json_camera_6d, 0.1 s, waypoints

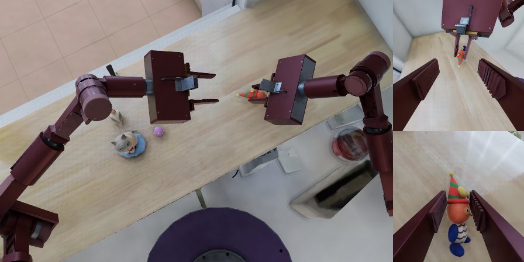R 159 -98 1035, -57 -1 82, 26 -95 18, 31. L 35 -103 953, 88 -4 48, 11 98 -14, 55. Camera 1044, 0 -20 -98
{"right": {"position": [0.159, -0.098, 1.035], "rotation": [-0.777, -0.317, -0.543, 0.264, -0.948, 0.176], "gripper": 0.031}, "left": {"position": [0.035, -0.103, 0.953], "rotation": [0.464, -0.174, -0.869, 0.114, 0.984, -0.136], "gripper": 0.055}}

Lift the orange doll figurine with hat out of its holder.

{"right": {"position": [0.159, -0.096, 1.048], "rotation": [-0.780, -0.321, -0.537, 0.268, -0.947, 0.177], "gripper": 0.020}, "left": {"position": [0.034, -0.103, 0.954], "rotation": [0.461, -0.175, -0.870, 0.112, 0.984, -0.138], "gripper": 0.055}}
